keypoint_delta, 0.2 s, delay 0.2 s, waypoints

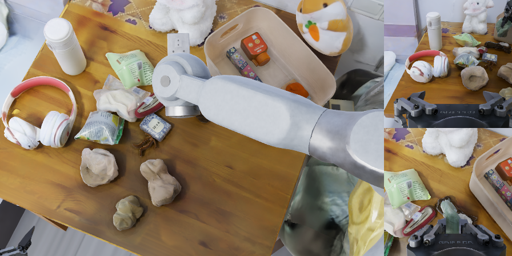R -20 1010 476, 1 92 40, 100 -2 2, 21. L -355 968 173, 24 58 78, 96 0 -29, 102. Camera 1156, 0 94 35, 100 0 0

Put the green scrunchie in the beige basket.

R551470521519501496477499500
